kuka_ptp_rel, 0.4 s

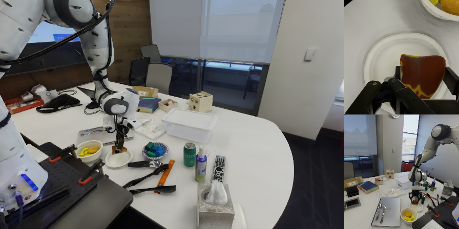R joints -10 43 9 -132 17 156 20, 398 37 62, -29 25 -93, 65 76 0, 64. Camera -61 -624 649, 75 48 -46, 52 -85 -2

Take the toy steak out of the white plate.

PTP_REL {A1 -3.85, A2 -2.19, A3 2.33, A4 -9.35, A5 1.84, A6 6.75, A7 -3.77}
GRIP(24.2)
